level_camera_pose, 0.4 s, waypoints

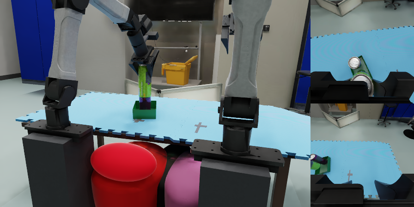R 289 32 820, 22 69 69, 96 -1 -29, 73. L -48 143 1030, 27 78 56, 90 1 -44, 55. Camera 346, 0 26 97, 100 0 0
R572508455522569569596499471073 L488536508527578556590501456055

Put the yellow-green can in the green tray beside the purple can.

L488550507527579555589501455014
